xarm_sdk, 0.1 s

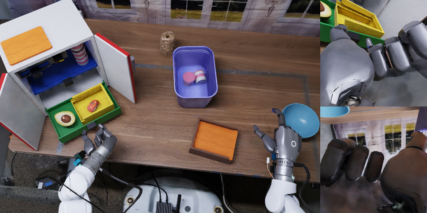R 475 -276 167, 75 31 -58, -61 67 -43, 76, tips -67 -120 237, -65 -209 236, -22 -139 132, -6 -145 127, 10 -152 120. L 408 361 103, 80 59 -5, 57 -79 -22, 48, tips -57 140 223, -56 198 224, -24 151 121, -4 154 117, 18 153 117. Camera 25 59 1118, 44 5 -90, 11 -99 0
right.set_servo_cartesian([475.3, -275.8, 166.7, -143.1, 43.9, -110.1])
right.set_gripper_position(681)
right.move_thumb(-66.8, -119.9, 236.8)
right.move_index(-65.1, -208.8, 236.4)
right.move_middle(-22.0, -139.4, 132.0)
right.move_ring(-6.1, -144.9, 126.8)
right.move_little(10.4, -152.5, 120.1)
left.set_servo_cartesian([408.2, 360.5, 103.4, -102.0, -77.2, -41.7])
left.set_gripper_position(431)
left.move_thumb(-56.7, 140.1, 223.3)
left.move_index(-56.4, 198.3, 223.6)
left.move_middle(-24.2, 150.7, 120.9)
left.move_ring(-4.3, 154.2, 117.2)
left.move_little(17.7, 153.2, 116.9)

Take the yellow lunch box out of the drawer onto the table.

right.set_servo_cartesian([475.3, -275.9, 167.0, -143.0, 44.0, -110.1])
right.set_gripper_position(692)
right.move_thumb(-66.6, -120.6, 236.9)
right.move_index(-64.8, -208.0, 236.5)
right.move_ring(-6.1, -144.8, 126.9)
left.set_servo_cartesian([404.0, 358.0, 110.5, -78.1, -71.3, -68.8])
left.set_gripper_position(449)
left.move_thumb(-56.6, 140.3, 223.3)
left.move_index(-56.3, 198.0, 223.6)
